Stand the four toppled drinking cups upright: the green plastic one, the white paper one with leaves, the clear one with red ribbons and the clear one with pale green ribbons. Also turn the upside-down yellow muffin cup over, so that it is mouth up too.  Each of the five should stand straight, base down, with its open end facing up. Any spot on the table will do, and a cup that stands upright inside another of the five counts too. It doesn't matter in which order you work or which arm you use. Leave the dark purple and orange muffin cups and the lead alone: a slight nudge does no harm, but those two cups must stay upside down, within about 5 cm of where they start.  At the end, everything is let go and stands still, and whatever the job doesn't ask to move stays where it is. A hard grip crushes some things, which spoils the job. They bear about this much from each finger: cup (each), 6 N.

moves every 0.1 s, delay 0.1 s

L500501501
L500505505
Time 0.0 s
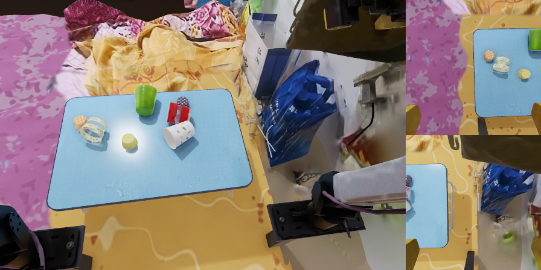C559 R573568351491588547599503513094 L400568328496587549599497513095

L501512512501501500500
L501521519501502500500
L503528525502503501500
L503532531503503501500
L505537535504504501500
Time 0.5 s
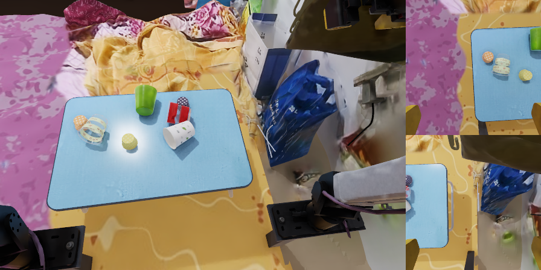C559 R573568351491588547599503513094 L401577333498587549600497509095

L507542538505504501500
L510547537506504502500
L513550536508504502500
L515551533509504502500
L517552530510504502500
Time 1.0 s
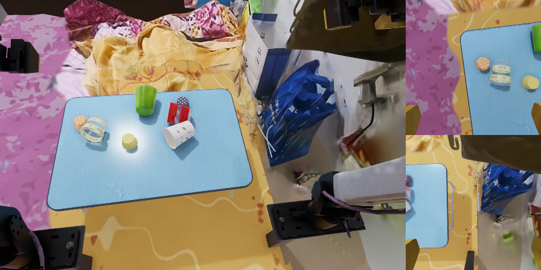C559 R573568351491588547599503513094 L407600342502587549600497501095

L519552525510504501500
L520551520510504501500
L520549514510504501500
L521545509511504501500
L520541504511504501500
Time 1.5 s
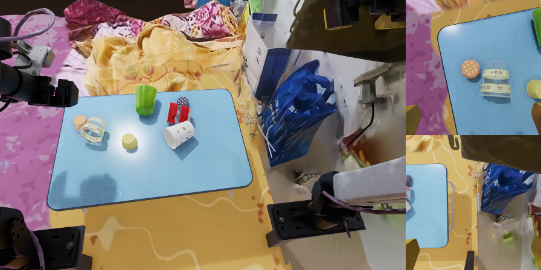C559 R573568351491588547599503513094 L416625343506585552600498492095

L519536500511504500500
L517531498510503500500
L515525496510502500500
L512520495509502500500
L509514496508501499500
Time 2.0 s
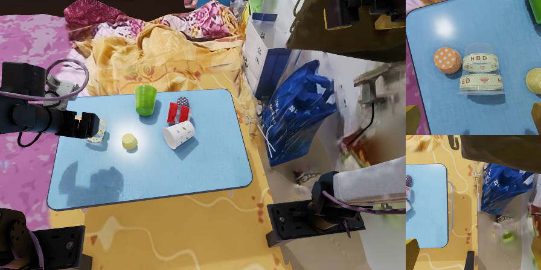C559 R573568351491588547599503513094 L423641337509582556599499486095

L506509498507501499500
L504504502506500499500
L503500504505500500500
L502499504503500500500
L501500503
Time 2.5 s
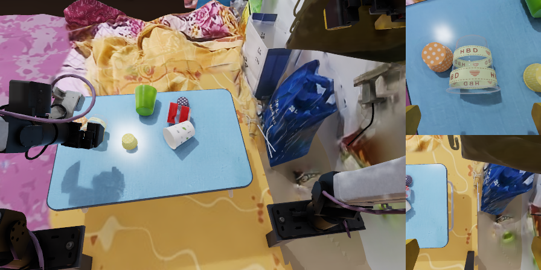C559 R573568351491588547599503513094 L425644336511579561599499484095

hold
hold
hold
hold
hold
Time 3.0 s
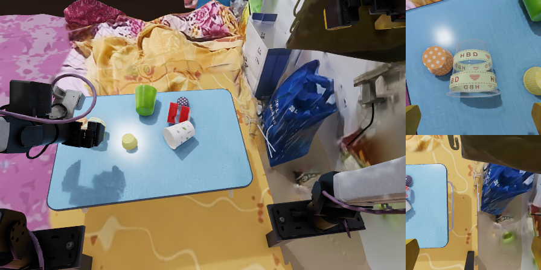C559 R573568351491588547599503513094 L425644336510578561599499484095

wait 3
L499506500
L498511500
L498520503
L499524508
L500524513
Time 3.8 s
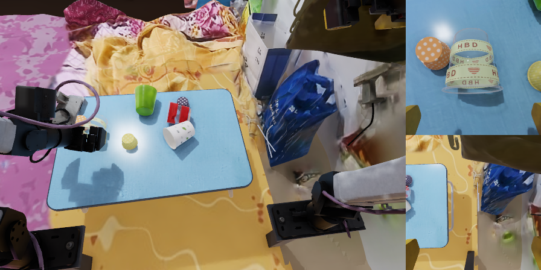C559 R573568351491588547599503513094 L425651335510581558599499485095

L501520516505501500500
L501513518506501499500
L501509517506501499500
L501505516506500500500
L501503516506500500500
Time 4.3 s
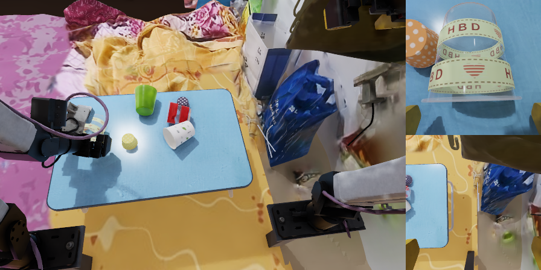C559 R573568351491588547599503513094 L425661337510581557599499485095

L501502515505500500500
L500500514504500500500
L500500514504500500500
L500501514504500500500
L500503512
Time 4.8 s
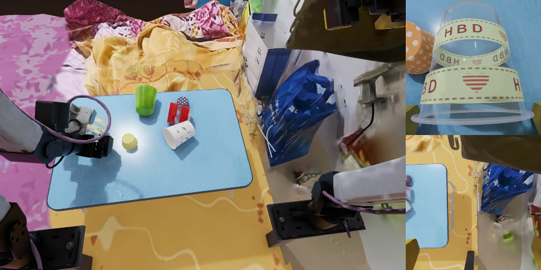C559 R573568351491588547599503513094 L425663339510580559599499485095

L500501511
L500498510
L500496510
L500496509
L500497508
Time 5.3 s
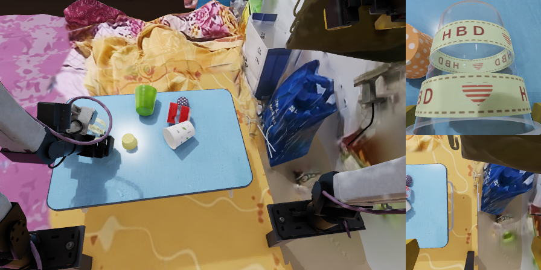C559 R573568351491588547599503513094 L425664340510579560599499485095

L500498507
L500499505
L500500502
hold
hold
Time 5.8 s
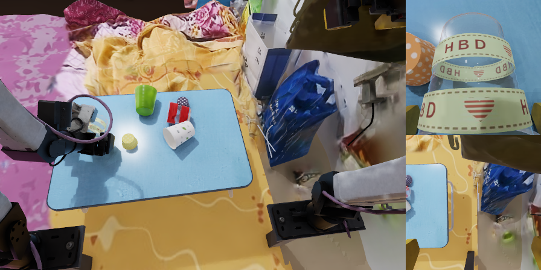C559 R573568351491588547599503513094 L425664342510578561599499485095

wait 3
L500500500500500500475
L500500500500500500475
L500500500500500500486
hold
hold
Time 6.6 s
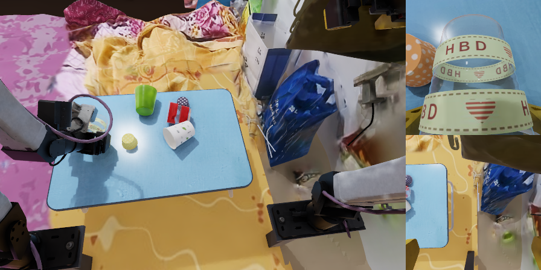C559 R573568351491588547599503513094 L425664342510578561599499485071

hold
L499494499
L499488499499501500500
L498482497496503503500
L497478497493506506500
L496479495489510509500
L494485489485512512500
L492491482480513514500
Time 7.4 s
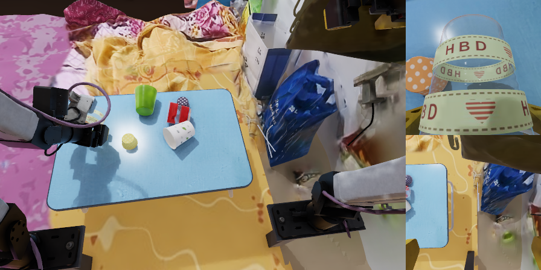C559 R573568351491588547599503513094 L425655345509581558597505478071

L491493477478514515500
L491492477479514515500
L491491477480514515500
L491493478482512513500
L493493480485511511500
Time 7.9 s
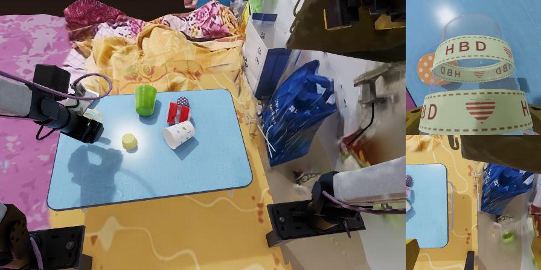C559 R573568351491588547599503513094 L421651342501592539592514463071

L495495483489508507500
L497496486493505504500
L499496490495503502500
L499495494498502501500
L500494496
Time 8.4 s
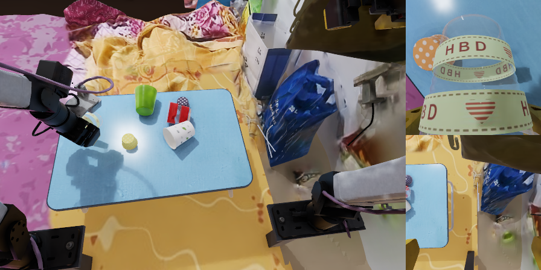C559 R573568351491588547599503513094 L420651338498595531589516456071

L500494497
L500494498
L500496499
hold
hold
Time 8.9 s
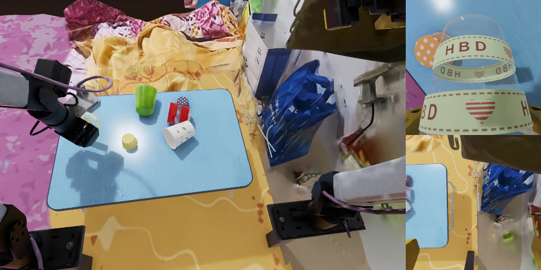C559 R573568351491588547599503513094 L420649338498595530588516455071

hold
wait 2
R493506499499497498500 L499498500497502503500
R487513499499493497500 L497496498494505506500
R481519498498487494500 L495494496489509510500
R479519498499482491500 L493497491484512513500
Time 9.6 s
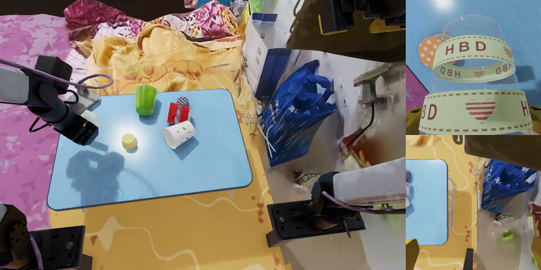C559 R570573350491590542598502518094 L419646339496596529585518451071

R478516500500479489500 L491501486480513515500
R479516501500477488500 L490506480477514517500
R478518501500477488500 L489509476475514518500
R478520500500476488500 L489508477475514518500
R476523500499476488500 L488508479475514518500
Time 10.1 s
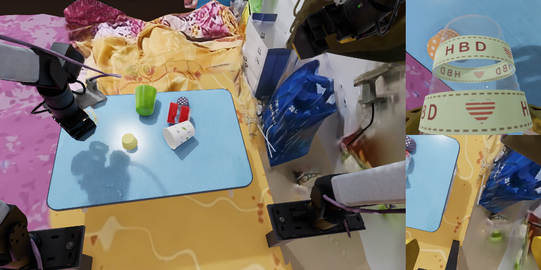C559 R561581349491593535588491547094 L418643340482597513572522434071

R475524501499476488500 L488507480475514518500
R474526502499477488500 L488508479475515519500
R473528502498477488500 L488507479475515519500
R472530502498477488500 L488507480475515519500
R471530502498477488500 L488506482475514519500
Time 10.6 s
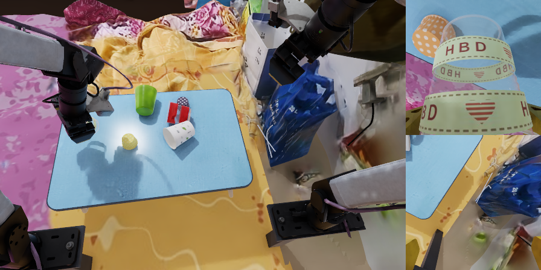C559 R550592347495596528567483573094 L416643339463593497554518418071

R471530502498477488500 L489507483475514520500
R470531502498477488500 L489506483475515520500
R470531501498477488500 L489507483475515520500
R470532500498477488500 L489508484475514519500
R471531500498477488500 L489515485480510516500
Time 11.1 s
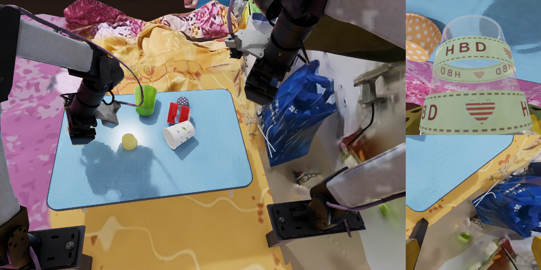C559 R538604346501597522538479590094 L416645339444582486535508407071

R471532500498477488500 L489521484484507512500
R471532499497476488500 L490517484488504508500
R471532499497476488500 L491511486491502506500
R472531498497476488500 L493507488493501505500
R472530498497476488500 L494506488493501504500
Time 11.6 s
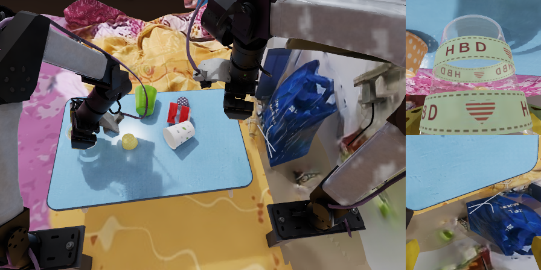C559 R526617346509598519505481598094 L415649339438577483530504405071

R472527499497476488500 L494506487493501504500
R472525501497476489500 L494507487493501504500
R472522502497476489500 L494506488493501504500
R473521501497475489500 L496506488494500503500
R475520500497475488500 L498506489495499501500
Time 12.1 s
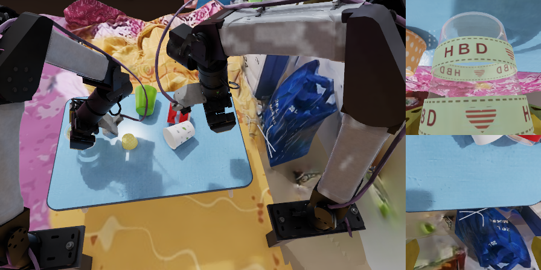C559 R515628346517597518474487596094 L413649338434573483528503404071

R478520498497475488500 L500506490496498499500
R486513499498482491500 L501505491497498498500
R489511499498483491500 L502503494498498498500
R490509500498485491500 L502501497
R488510499497485491500
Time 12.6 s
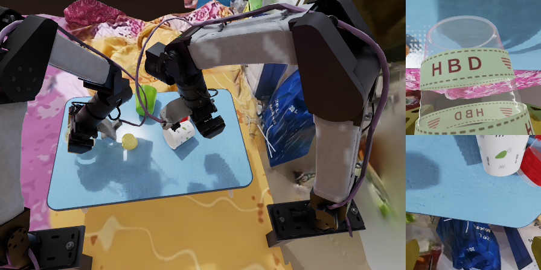C559 R507634346522595520451493587094 L413650336434572480528499404071

R492509497497488492500
R496508496497491493500
R498506496497493494500 L499498501
R497506497498494494500 L498497502
R496507496498494494500 L498497502
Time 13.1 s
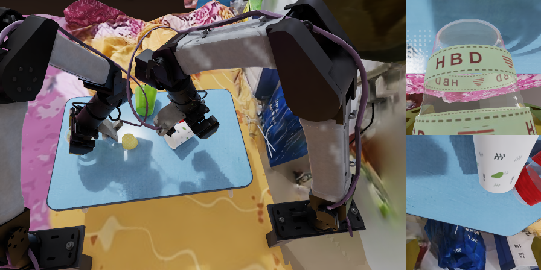C559 R504637346524595521442497581094 L414651335436574479529498404070

R497508495498494494500 L498497502
R497507495498495494500 L499497502
R499505496498497495500 L499497502
R501502497498498496500 L499497502
R503501496498498496500 L498497502
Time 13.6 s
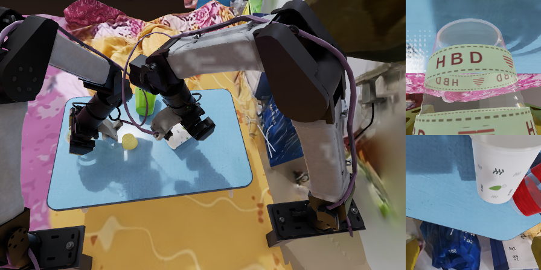C559 R501640346525594522438498579094 L414651335436573479530498404070

R504501496498498496500 L499498502
R503501496498499496500 L500498502
R504501496498499496500 L500499502
R503501496499499496500
R503501497499499497500
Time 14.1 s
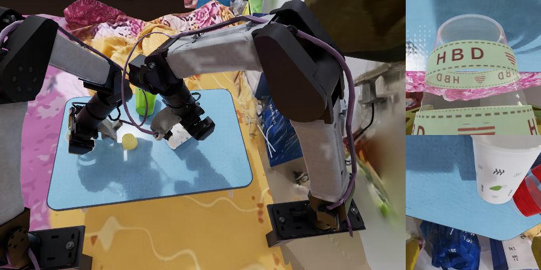C559 R502640346527594521438500578094 L413651336435573479529499404070

R502501498
hold
hold
hold
hold
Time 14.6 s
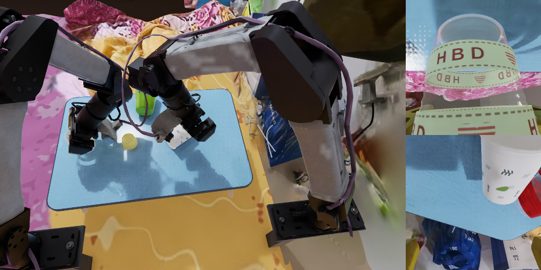C559 R502640345528594521437502578094 L414651336435573479529499404070

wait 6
L501500500500500500524
L501500500500500500524
L500500500500500500514
hold
hold
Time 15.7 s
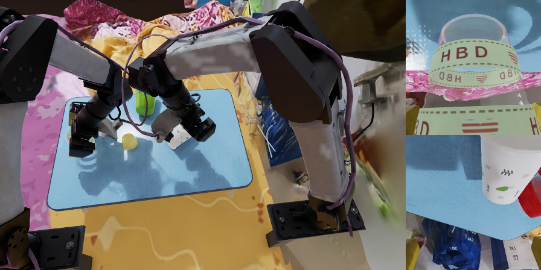C559 R502640345528594521437502578094 L414650336435573479529499404094

hold
R492502499 L500486500
R484505498 L500472499
R473508496 L493460499
R466510492 L486453499
R471509490 L476458497
R480506491 L470468495
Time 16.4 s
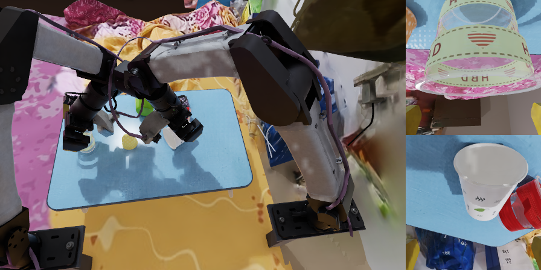C559 R491643345526594523435500576094 L411639337436574481530501404094

R491503492498503498500 L470477493497501501500
R495502494498503498500 L475484491496502501500
R496502493498503499500 L480487492496503501500
R497502492 L484489494497503500500
R497502492 L486491495498502500500
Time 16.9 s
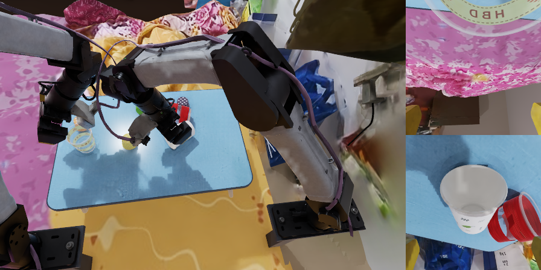C559 R487644345527594522436501577094 L402632335436574479530500405094

R496502492 L488493496
R497502493 L489494496
R497502492 L489494496
R497502493 L489494496
R497502493 L490495497
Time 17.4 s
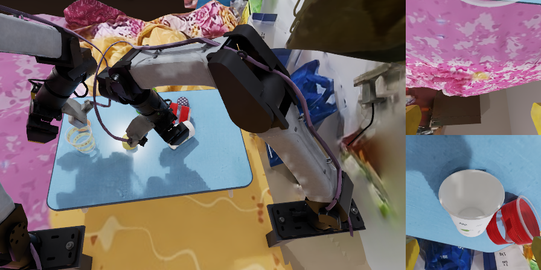C559 R485645345528594522436501577094 L398630335436574478530498405094

R498502493 L493496498
R500501493 L496498499
R501501493 L497499500
R501501493 L497499500
R500501494 L497499500
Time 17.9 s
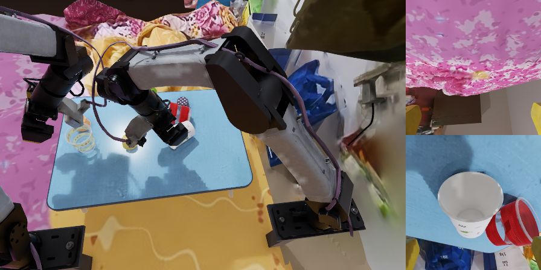C559 R485645344528593522437501577094 L397629334436573478529497404094

R500501495 L498499500
R500500497
hold
hold
hold
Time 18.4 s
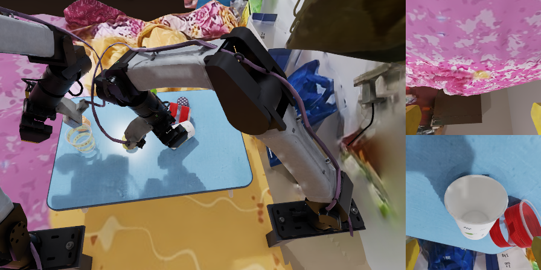C559 R485645343528594520437502578094 L397629334435573479529499404094

hold
hold
R495501498
R490501496501501500500
R491511496501502500500
R495521497500503499500
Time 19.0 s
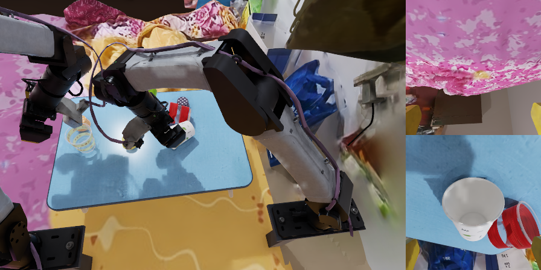C559 R482646342528594521438501578094 L397629334435573480529499404094

R502528499
R503530503
R503526505
R503522505
R502516504
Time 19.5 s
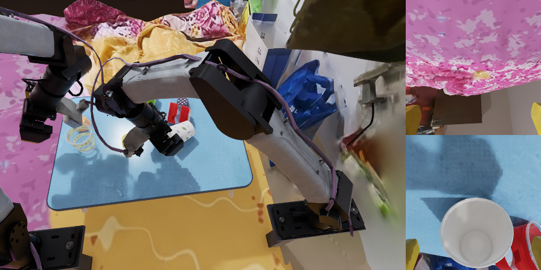C559 R483655341530593520439503579094 L397629334435573480529499404094

R502515504
R504514504
R505515504
R506516504
R506515504
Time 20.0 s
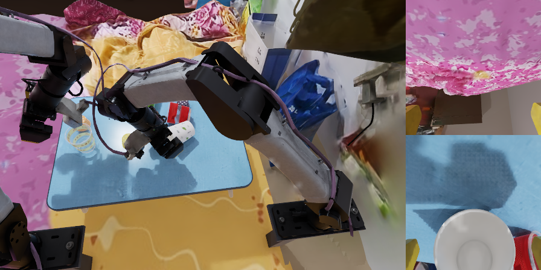C559 R483659342529593520439502579094 L397629334435573480529499404094

R506515504
R506512503
R505510503
R505507503
R505506503
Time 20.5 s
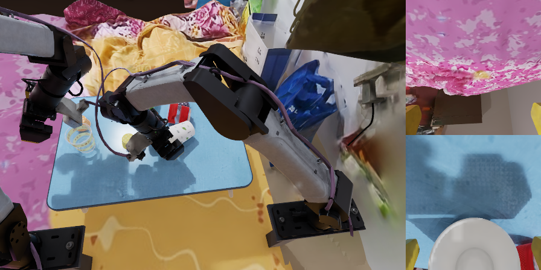C559 R483661342529594520439502579094 L397629334435573480529499404094

R505506503
R505506502
R505505502
R503503501
hold
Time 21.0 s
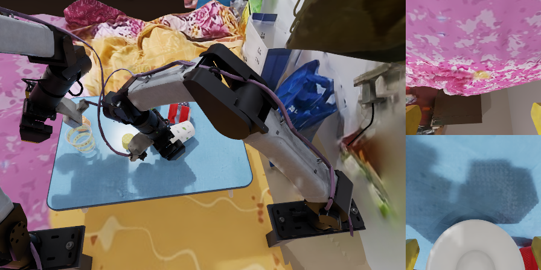C559 R484663343530593520440502580094 L397629334435573480529499404094

hold
hold
hold
hold
R500500499500500500475
